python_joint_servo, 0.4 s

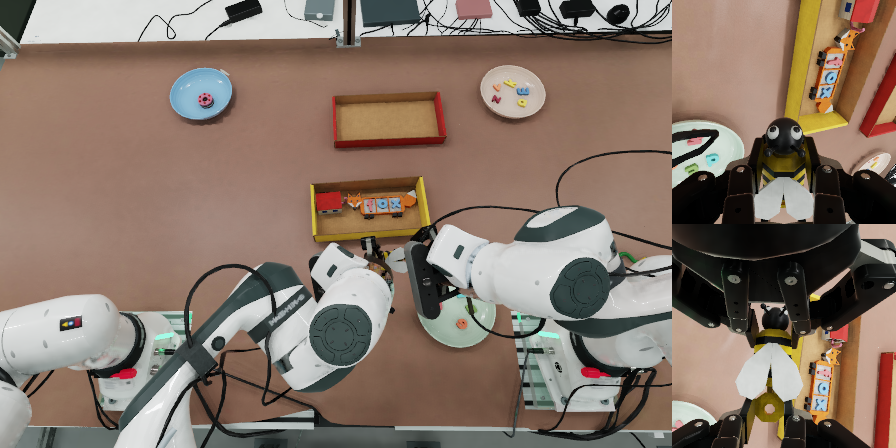R joints 110 -37 -40 -161 -63 142 13, 155 -114 239, 30 36 -88, 90 20 39, 28. L joints 14 -52 -92 -129 -47 142 -150, 148 -51 229, 43 -22 -87, 90 17 40, 35. Camera -12 26 938, 33 2 -94, -1 -100 -2
right.servo_j([1.916, -0.639, -0.701, -2.804, -1.106, 2.471, 0.218])
right.gripper.move(0.028)
left.servo_j([0.244, -0.909, -1.598, -2.252, -0.820, 2.473, -2.622])
left.gripper.move(0.035)

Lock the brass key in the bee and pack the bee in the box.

right.servo_j([1.921, -0.642, -0.711, -2.805, -1.108, 2.494, 0.223])
right.gripper.move(0.000)
left.servo_j([0.234, -0.909, -1.589, -2.260, -0.820, 2.473, -2.622])
left.gripper.move(0.000)
